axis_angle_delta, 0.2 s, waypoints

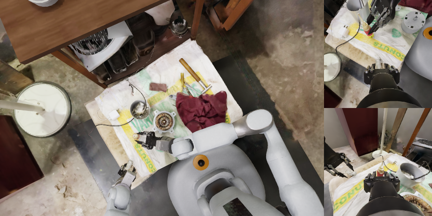R 528 232 62, 50 61 -61, 78 -62 1, 36. L 407 350 22, 20 -13 -97, -87 -48 -11, 45. Camera 541 62 1244, 4 -2 -100, -51 -86 0

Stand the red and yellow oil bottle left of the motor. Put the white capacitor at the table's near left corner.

right position: -0.3 0.2 -0.8; rotation: 0.54 0.54 0.65 0.7; gripper: 6.2
left position: 0.0 0.0 0.0; rotation: -0.71 -0.16 0.68 0.1; gripper: 4.5
